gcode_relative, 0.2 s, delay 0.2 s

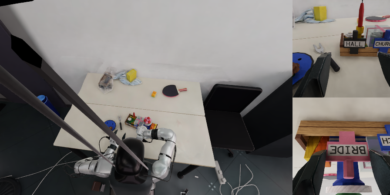R 313 -40 66, 47 -14 -87, 31 95 2, 53. L 271 137 70, 96 -28 0, -28 -96 1, 62. Camera -119 -57 1012, 62 3 -79, 8 -100 3

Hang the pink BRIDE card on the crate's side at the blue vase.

T1 G91 G1 X0.0 Y-0.5 Z-5.0 A0.0 B0.0 C0.0 S38.7
T2 G91 G1 X0.0 Y0.0 Z0.0 A0.0 B0.0 C0.0 S61.1
